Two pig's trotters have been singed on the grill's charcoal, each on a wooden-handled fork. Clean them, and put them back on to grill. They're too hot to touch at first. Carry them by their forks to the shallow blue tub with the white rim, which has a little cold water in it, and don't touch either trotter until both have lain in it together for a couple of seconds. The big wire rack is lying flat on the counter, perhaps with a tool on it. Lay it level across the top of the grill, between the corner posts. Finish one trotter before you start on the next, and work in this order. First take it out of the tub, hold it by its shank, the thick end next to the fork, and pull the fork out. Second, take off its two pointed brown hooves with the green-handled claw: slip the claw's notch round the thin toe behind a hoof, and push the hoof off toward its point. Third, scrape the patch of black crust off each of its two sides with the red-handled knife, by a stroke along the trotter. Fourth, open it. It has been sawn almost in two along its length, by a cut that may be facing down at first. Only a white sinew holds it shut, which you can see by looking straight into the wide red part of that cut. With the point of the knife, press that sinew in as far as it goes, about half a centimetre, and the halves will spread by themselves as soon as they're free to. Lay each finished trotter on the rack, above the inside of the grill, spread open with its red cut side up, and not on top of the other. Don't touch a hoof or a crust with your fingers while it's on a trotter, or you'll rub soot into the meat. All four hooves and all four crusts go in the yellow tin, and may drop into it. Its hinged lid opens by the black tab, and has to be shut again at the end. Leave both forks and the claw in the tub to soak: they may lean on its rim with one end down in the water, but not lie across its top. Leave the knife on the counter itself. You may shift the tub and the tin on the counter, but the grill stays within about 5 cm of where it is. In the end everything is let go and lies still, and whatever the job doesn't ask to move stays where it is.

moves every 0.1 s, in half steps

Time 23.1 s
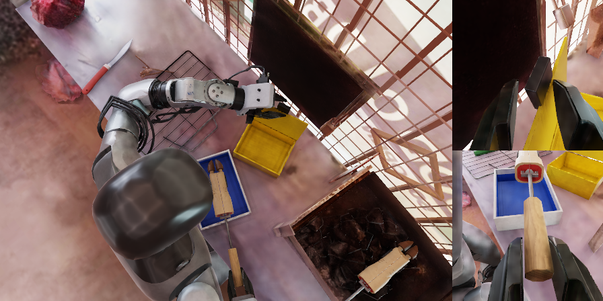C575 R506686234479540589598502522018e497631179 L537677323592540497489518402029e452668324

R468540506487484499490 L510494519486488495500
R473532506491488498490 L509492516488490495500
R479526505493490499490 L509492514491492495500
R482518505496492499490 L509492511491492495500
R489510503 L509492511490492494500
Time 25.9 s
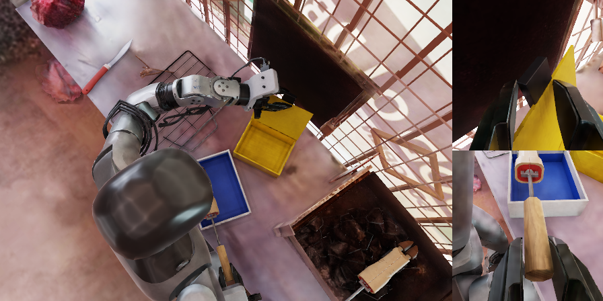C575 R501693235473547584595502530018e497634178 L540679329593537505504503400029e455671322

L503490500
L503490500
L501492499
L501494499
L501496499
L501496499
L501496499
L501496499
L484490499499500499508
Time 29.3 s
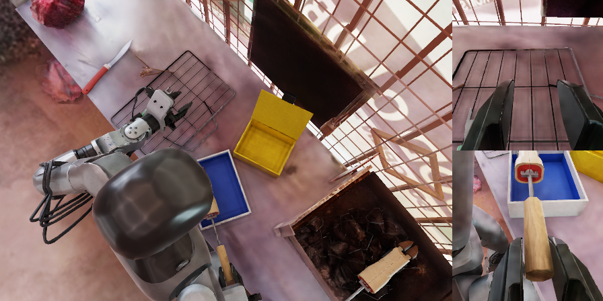C575 R501693235473547584595502530018e497634178 L475700340565532569571506430036e409673282

L444510493497494500500
L433514488492496503500
L419520489486494504500
L440514492487496502500
L449512492489498503500
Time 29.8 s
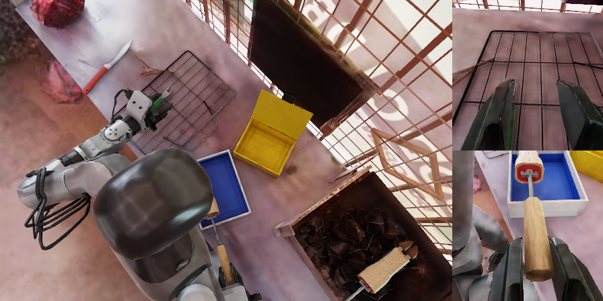C575 R501693235473547584595502530018e497634178 L462702340562536570574504433036e406667275

L453514490488498505500
L451514489486498506500
L461512490488498505500
L467512489489500506500
L471512490490500505500
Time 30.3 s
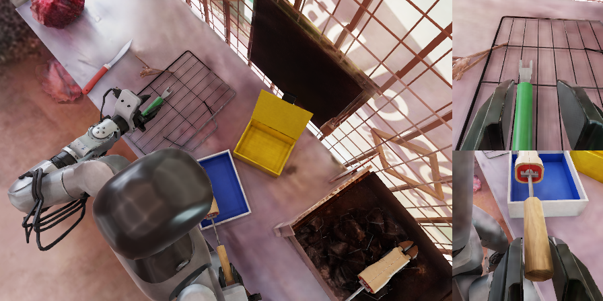C575 R501693235473547584595502530018e497634178 L455704340560541568575501433036e404663273

L472512489490500505500
L474510490490500505500
L475510489490500505500
L474510490490500505500
L478512489493500505500
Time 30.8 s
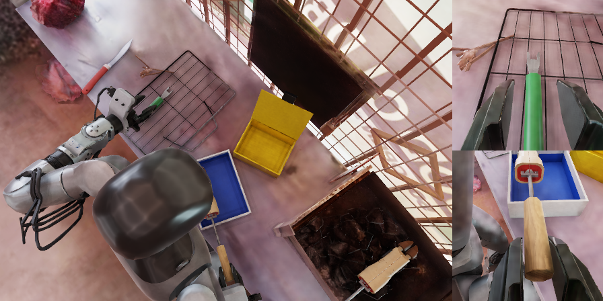C575 R501693235473547584595502530018e497634178 L451704340560544567575500433036e404661273

L484510488493500505500
L488508489496500504500
L491508489496500504500
L491508489
L491508489495500503500
L491508489495500503500
L491508489496500504500
L491508489496500504500
L491508489495500503500
L491508489495500503500
L491508489496500504500
L491508489496500504500
L491508489495500503500
L491508489495500503500
L491508489495500503500
L491508489495500503500
L491508489495500503500
L491508489496500504500
L491508489496500504500
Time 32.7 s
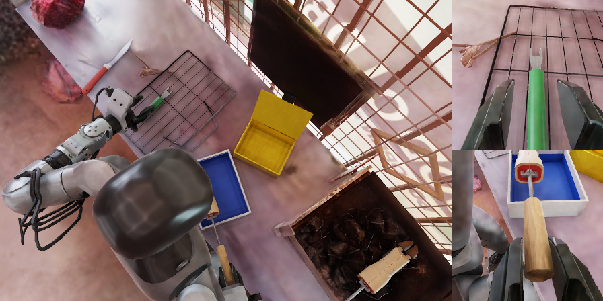C575 R501693235473547584595502530018e497634178 L450704339559545567575500434036e404660273

L494506492
L497506492
L497506492
L498504493
L497504495
L497504495
R507510504500496500490 L503524497495502503500
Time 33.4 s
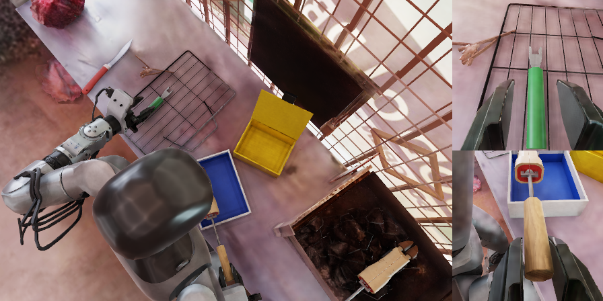C575 R501693235472546584595502530018e498635178 L450705339559546566575500433036e404661273

R513520506500494500490 L509544502493504505500
R513534503 L509556505493502505500
R505540497 L506558505496502504500
R498544496 L500540500
R495546493 L496524496
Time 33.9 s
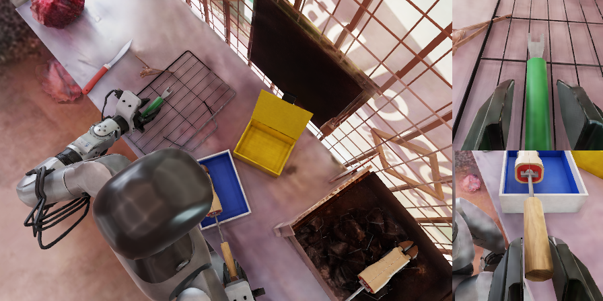C575 R503699237472545584595501532018e500642177 L452713341559547565574499433036e406667276

R495532493 L497510492
R495518493 L500506494
R496506496496498502519 L498504496
R500504497497498500519 L498502496
R500504497497498500516 L498502496
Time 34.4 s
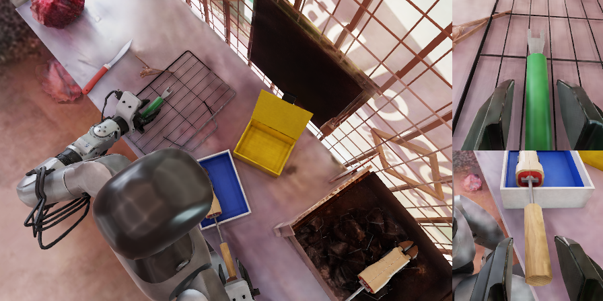C575 R503701236471545584595502532034e500644177 L452714341559548565574499433036e406667276

R501506496 L498502496
R501506496 L500502497
R501508496 L498502496
R501508496 L498502496
R510494471 L500502497
R519480445 L500502497
R529470437498510496506 L498502496
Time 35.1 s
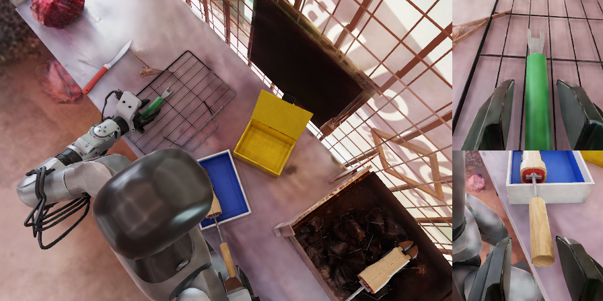C575 R503699231470545584595504532037e499641177 L452714341559548565574499433036e406667276

R534470444501518493506 L498502496
R530474454502530491500 L500502497
R527478460501536490500 L500502497
R526480467501542490500 L498502496
R528480469498542490500 L500502497
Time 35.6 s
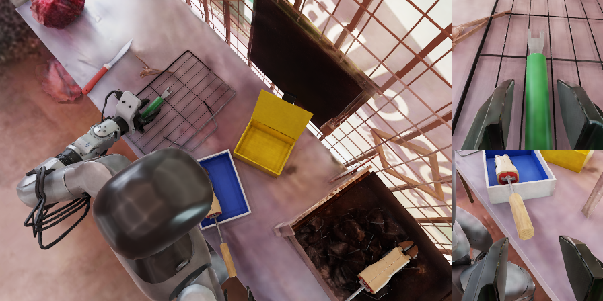C575 R508692223494543590600498508042e491636177 L452714341559548565574499433036e406667276

R530482473500542492500 L500502497
R531484474500542492500 L498502496
R533484478500544492500e452490508 L498502496
R530484478498544493500e452488511 L498502496
R531486477498544493500 L500502497
